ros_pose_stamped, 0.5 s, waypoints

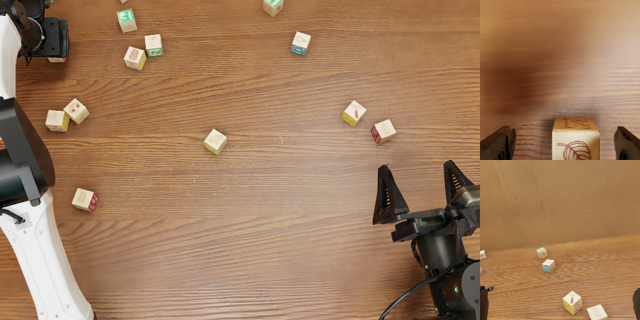R 244 -226 205, 99 14 1, 14 -97 -20, 98. L 578 379 37, 41 0 -91, -2 -100 0, 62. Camera 28 30 890, 33 -1 -94, -3 -100 0
right_pose: {position: {x: 0.2440, y: -0.2256, z: 0.2053}, orientation: {x: -0.703, y: 0.024, z: -0.700, w: 0.121}}
right_gripper: {position: 0.0980}
left_pose: {position: {x: 0.5782, y: 0.3794, z: 0.0373}, orientation: {x: -0.977, y: 0.009, z: -0.212, w: 0.000}}
left_gripper: {position: 0.0620}

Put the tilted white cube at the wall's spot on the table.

left_pose: {position: {x: 0.5751, y: 0.3791, z: 0.0235}, orientation: {x: -0.980, y: 0.008, z: -0.199, w: -0.004}}
left_gripper: {position: 0.0616}
